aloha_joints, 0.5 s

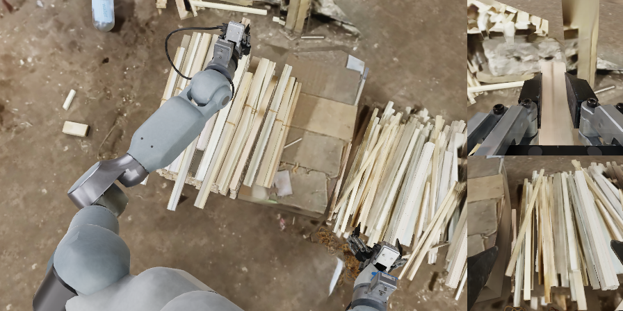R joints -90 66 22 116 22 -26 9, 431 -214 241, 83 12 -55, 15 -99 0, 101. L joints 43 -62 -13 -75 -39 19 -23, 723 392 312, 89 24 -38, 25 -97 -1, 20. Camera 125 41 1330, 24 16 -96, 55 -84 0
[0.748, -1.075, -0.234, -1.314, -0.684, 0.330, -0.407, 0.20, -1.572, 1.148, 0.386, 2.019, 0.379, -0.448, 0.154, 1.00]

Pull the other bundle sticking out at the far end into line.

[0.884, -1.051, -0.265, -1.469, -0.695, 0.316, -0.457, 0.00, -1.572, 1.148, 0.386, 2.019, 0.379, -0.448, 0.154, 1.00]
